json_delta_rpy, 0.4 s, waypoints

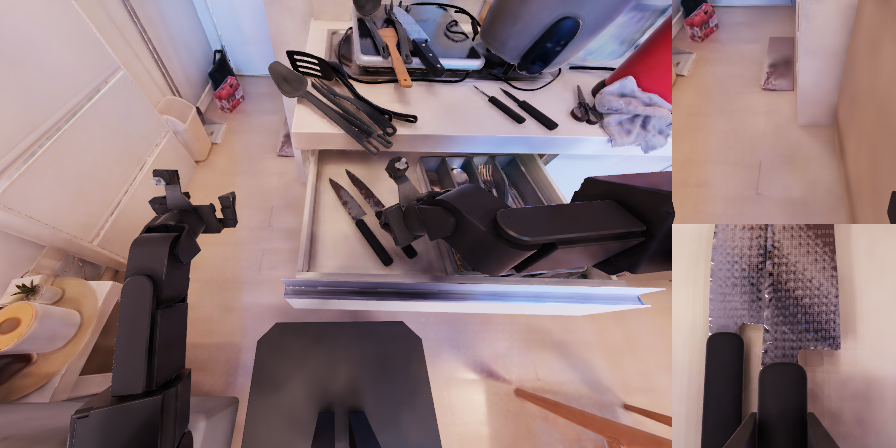R 441 -91 -98, 41 30 -86, 49 -87 -7, 22. L 513 300 -104, 93 2 -37, 1 -100 -1, 99. Base. Camera 217 25 282, 50 -2 -86, -1 -100 1

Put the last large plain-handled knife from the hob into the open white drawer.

{"right": {"position": {"x": 2.1, "y": 2.0, "z": -12.3}, "grip": 0.00}, "left": {"position": {"x": 0.6, "y": -0.4, "z": 0.0}, "rotation": {"roll": 0.1, "pitch": -0.2, "yaw": 0.0}}}
